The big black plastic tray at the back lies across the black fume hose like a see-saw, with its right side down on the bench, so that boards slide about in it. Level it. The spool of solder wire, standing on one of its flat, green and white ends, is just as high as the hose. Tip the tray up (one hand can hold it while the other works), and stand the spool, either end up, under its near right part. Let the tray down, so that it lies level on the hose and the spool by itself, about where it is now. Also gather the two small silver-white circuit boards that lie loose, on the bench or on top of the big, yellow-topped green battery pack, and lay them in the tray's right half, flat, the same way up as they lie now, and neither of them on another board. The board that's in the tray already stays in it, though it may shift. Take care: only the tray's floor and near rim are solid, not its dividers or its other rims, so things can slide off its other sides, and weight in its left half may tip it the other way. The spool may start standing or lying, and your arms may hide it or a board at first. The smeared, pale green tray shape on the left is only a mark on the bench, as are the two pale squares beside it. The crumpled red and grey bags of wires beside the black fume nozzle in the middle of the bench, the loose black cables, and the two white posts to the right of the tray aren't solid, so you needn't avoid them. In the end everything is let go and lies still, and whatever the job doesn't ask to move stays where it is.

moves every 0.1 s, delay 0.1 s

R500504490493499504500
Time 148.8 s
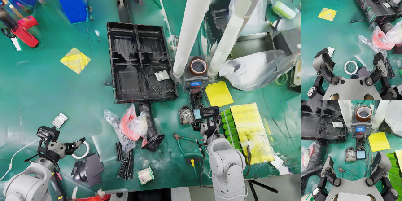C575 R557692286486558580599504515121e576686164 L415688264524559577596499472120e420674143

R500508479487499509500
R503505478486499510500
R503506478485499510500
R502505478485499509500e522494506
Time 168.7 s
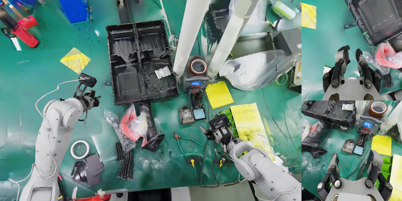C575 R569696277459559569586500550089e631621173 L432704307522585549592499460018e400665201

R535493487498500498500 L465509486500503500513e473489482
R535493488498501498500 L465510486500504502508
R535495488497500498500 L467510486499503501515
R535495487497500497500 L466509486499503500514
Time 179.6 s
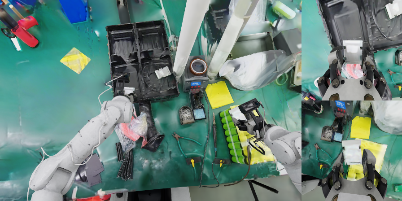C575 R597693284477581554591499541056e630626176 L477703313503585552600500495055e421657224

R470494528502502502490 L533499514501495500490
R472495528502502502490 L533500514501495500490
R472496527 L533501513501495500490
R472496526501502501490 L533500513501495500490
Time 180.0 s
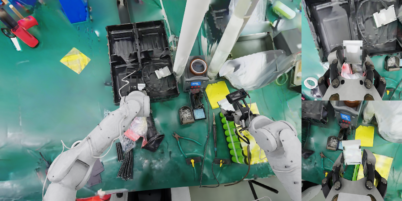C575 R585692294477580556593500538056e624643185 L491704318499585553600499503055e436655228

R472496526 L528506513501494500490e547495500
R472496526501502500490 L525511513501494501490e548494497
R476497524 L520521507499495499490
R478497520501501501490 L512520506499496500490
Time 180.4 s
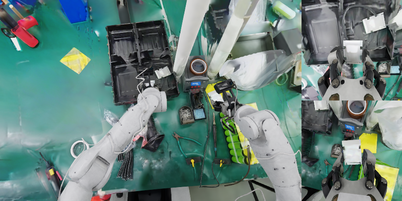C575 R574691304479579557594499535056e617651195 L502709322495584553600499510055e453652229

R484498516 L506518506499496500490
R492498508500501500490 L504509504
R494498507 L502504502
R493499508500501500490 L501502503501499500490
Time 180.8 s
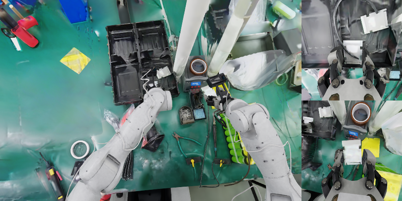C575 R570691309480579558594500534056e613653201 L504714323493585552599500513055e461649228

R492499508 L501502503
R495499506 L501501503
R497499505500501500490 L500501503
R497500505 L501500503501499500490
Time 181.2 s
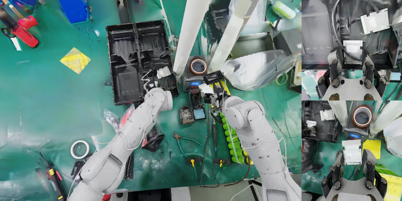C575 R566691311480579558594500533056e610654204 L504716324493585552599500514055e462648228

R497500505 L501500503
R497499504500501500490 L501500502
R497499504 L500500502
R498500502 L500500502
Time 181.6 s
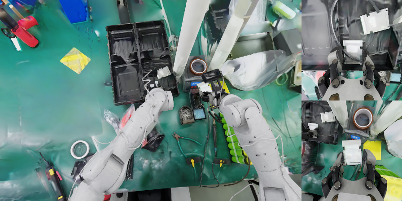C575 R565691313480579558595500533056e609654206 L504717324492585552599500515055e464648228

R501500501 L500498502
R502500500 L500498503
L500498503
L500498502
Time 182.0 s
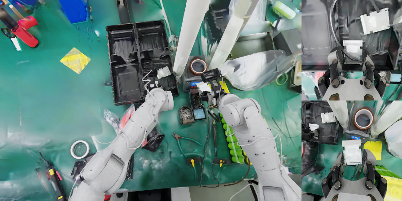C575 R564691313480579558595500533056e608655206 L504717324492585553599500515055e464647228

L500498501
hold
hold
hold
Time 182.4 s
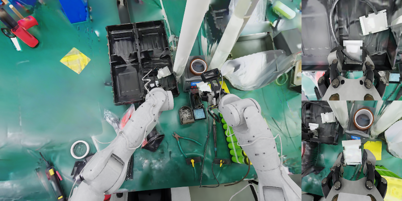C575 R565691313480579558595500532056e609655206 L505716324493585553599500515055e464647228

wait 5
L499505501
L499509501
L501509500
L502505500
L502503500
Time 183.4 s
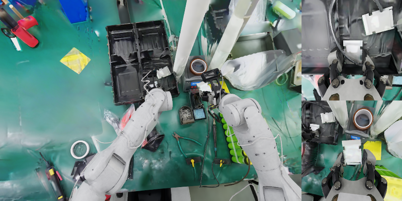C575 R565691313480579558595500532056e609655206 L504720325492584553599500515055e465646228

L502502500
L503500500500500499514
L502500500500500499511
L502500500499500500509
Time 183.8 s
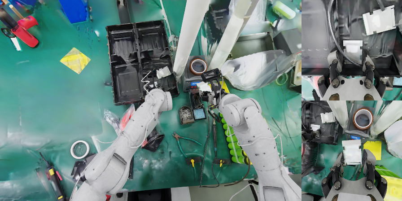C575 R565691313480579558595500532056e609655206 L504720325492584553599500515064e466646228

L502499500
L502499500
L502499500
R500500500500501500490 L501485497
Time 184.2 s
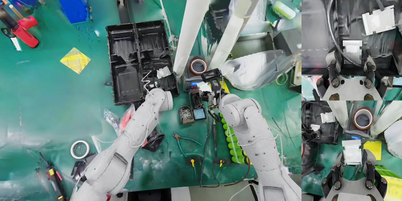C575 R565691313480579558595500532056e609655206 L504720325492585552599500515064e466646229

L501470495
R500500500499502500490 L502462498
L502477499
R497500502 L493481496503501500500
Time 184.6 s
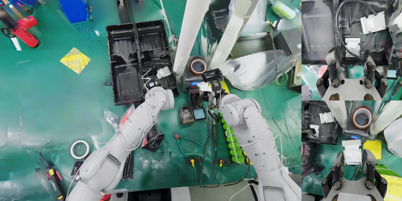C575 R565691313481580558595500530056e608655206 L505709323492585552599500515064e458650229

R496501502499502499490 L484479490502501500500
R491503504498503499490 L476483488503503500500
R486504506 L473489487504504500500
R479507509499502500490 L470494485503503501500e464524485
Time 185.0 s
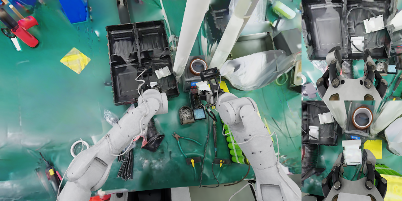C575 R562692314484581557596500528056e605655209 L495702318494583555599499512064e445656227

R475509511498503500490 L470493485503503501500e469522481
R469510512498502500490 L472494484503503499500
R469510514499502500490 L469494485503503499500
R467511514499502500490 L469493485503503500500
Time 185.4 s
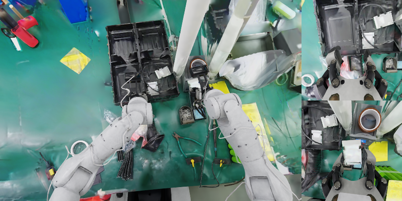C575 R552696319486582556597500524056e597657216 L483700311496580559600499507064e431663220

R468511514499502500490 L470493485503503500500e474514477
R467510514498502500490 L470493485503503500500e477515475
R468510514498503500490 L470495483502502499500
R469512513 L468494485503502500500
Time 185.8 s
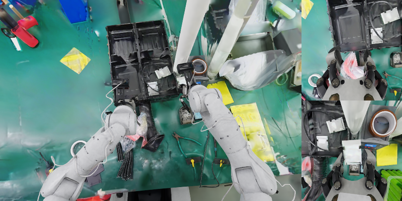C575 R539701324488583554598500520056e586657222 L471697305499578563600499503064e419668211

R472516511499502499490 L469493485503503500500
R477522508498503499490 L469493486503503500500
R479525506498503500490 L468493486503502500500e476503474
R489516503 L481496492e489503483
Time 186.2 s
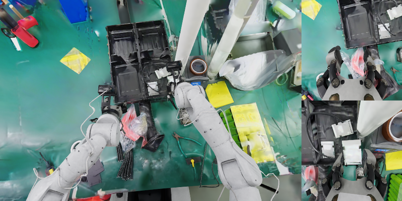C575 R529709328491584553599500517056e576658226 L459694298502575566600499498064e408668202

R492513501 L484497492501501500500
R493513502 L482496492502502500500
R492515500499501499490 L479496492
R495510500 L488499496
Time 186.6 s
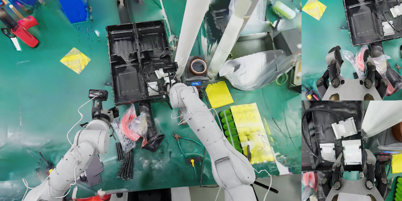C575 R527715328492585552599500516056e572658227 L452692294503574567600499496064e402668195

R497503500 L491498497501501500500
L490498497
L489498497501500501500
L491498498
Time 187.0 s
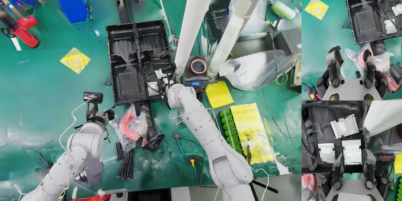C575 R526716328492585552599500515056e571658227 L449691292504573568600500495064e398667192

L493499498501501500500e490494496
L493499499e490494496
L492499499
L494499499
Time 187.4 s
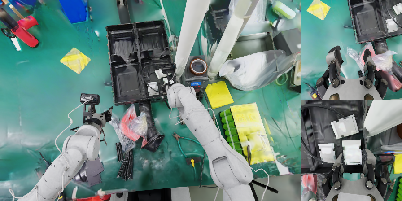C575 R526716328492585552599500515056e570658227 L446691291504572569600500494064e395666190

L494499499
L497500500
L498500502
L499500502
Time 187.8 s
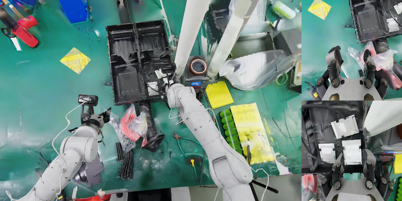C575 R526716328492585552599500515056e570658227 L445691291504572569600500494064e394665189

hold
L499500502
L499500502
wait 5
R500505499
R499509499
R500511498
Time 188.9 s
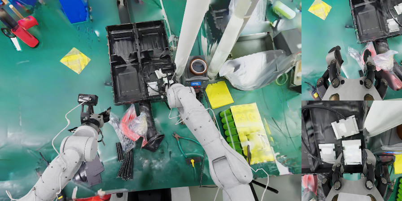C575 R526716328492585553599500515056e570658227 L445691291504572569600500494064e394665189

R500510498
R501507499
R500506499
R500504499500500500514
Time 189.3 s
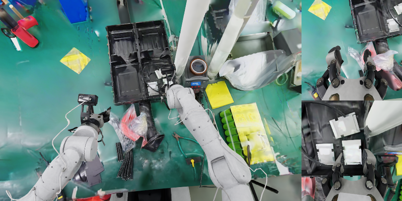C575 R526719328492585553599499515056e570659227 L445691291504572569600500494064e394665189

R500503498500500500509
R500503499500500501506
R501503499
R503503499
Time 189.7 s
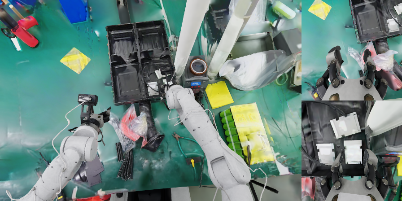C575 R525719328492584553599500516064e570659227 L445691291504572569600500494064e394665189

R503502499
R502478497
R501455494
R504448493504497500500
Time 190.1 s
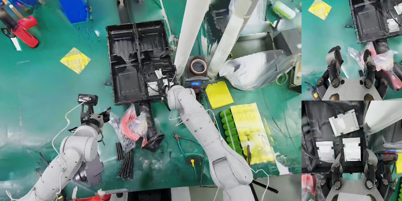C575 R527712326492585551599500515064e574659226 L445691291504572569600500494064e394665189

R509457490506495501500
R517471484506494501500
R519477482507493502500
R519479481507492502500
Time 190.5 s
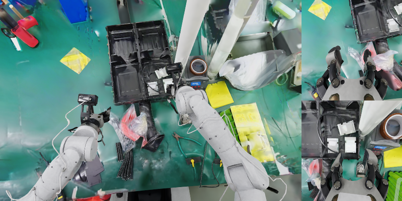C575 R532697321486580558597501523064e587658221 L445691291504572569600500494064e394665189

R520479481508492502500
R520478481508492502500e530505472
R520479480507493501500e528503471
R512488488504496501500
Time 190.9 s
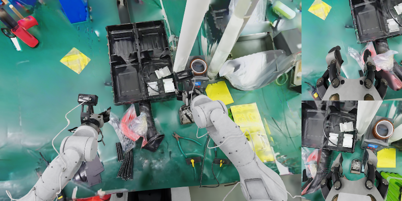C575 R539688313476573564594500534064e598659213 L445691291504572569600500494064e394665189

R505496496
hold
hold
hold
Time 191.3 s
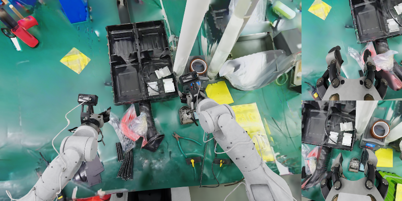C575 R541687312475572565593500536064e601659210 L445691291504572569600500494064e394665189

hold
hold
hold
hold
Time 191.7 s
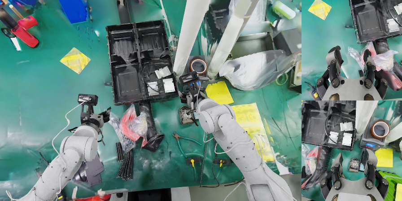C575 R541687312475572565593500536064e601659210 L445691291504572569600500494064e394665189

hold
hold
hold
hold
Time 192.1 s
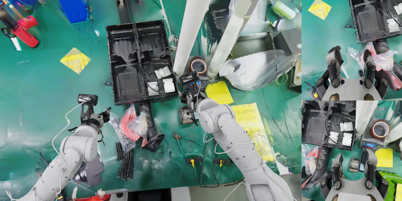C575 R541687312475572565593500536064e601659210 L445691291504572569600500494064e394665189

hold
hold
hold
hold
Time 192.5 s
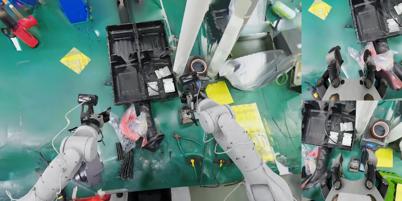C575 R541687312475572565593500536064e601659210 L445691291504572569600500494064e394665189

done
